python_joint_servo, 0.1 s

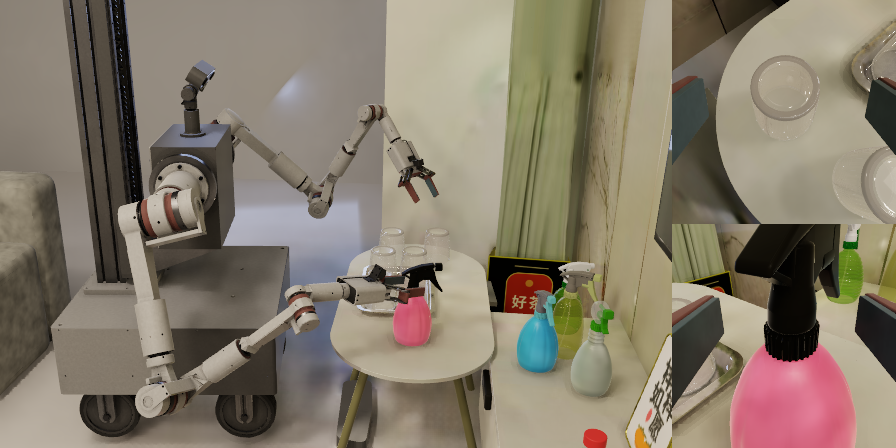R joints 105 -61 -79 -110 69 55 -30, 615 -324 144, 84 52 -17, 52 -85 0, 69. L joints -137 -85 108 -106 -40 106 8, 709 211 183, 44 -50 -75, -75 -66 0, 77. Torso joints 0. Base. Camera 442 -1884 867, 0 94 -34, 100 0 0
right.servo_j([1.827, -1.070, -1.377, -1.916, 1.208, 0.969, -0.526])
right.gripper.move(0.069)
left.servo_j([-2.389, -1.487, 1.885, -1.846, -0.691, 1.842, 0.133])
left.gripper.move(0.077)
torso.move(0.000)
base.move(0.000, 0.000, 0.000)

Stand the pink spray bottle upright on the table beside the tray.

right.servo_j([1.816, -1.058, -1.368, -1.924, 1.225, 0.968, -0.525])
right.gripper.move(0.071)
left.gripper.move(0.078)
